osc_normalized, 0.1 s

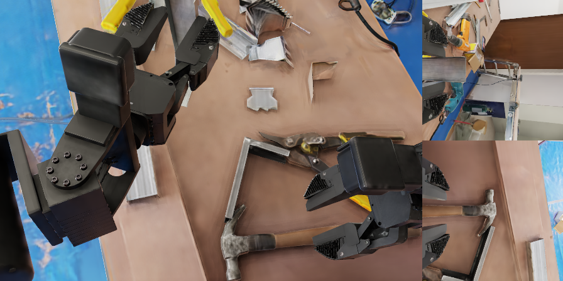R 242 -128 103, 9 49 -87, 98 -19 0, 36. L 483 -16 272, 81 -57 -17, -58 -82 0, 35. Camera 150 48 678, 39 -12 -91, -29 -96 0

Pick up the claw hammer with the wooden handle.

[0.005, 0.014, -0.031, 0.000, 0.000, 0.000, 0.14, 0.000, 0.000, 0.000, 0.000, 0.000, 0.000, 1.00]
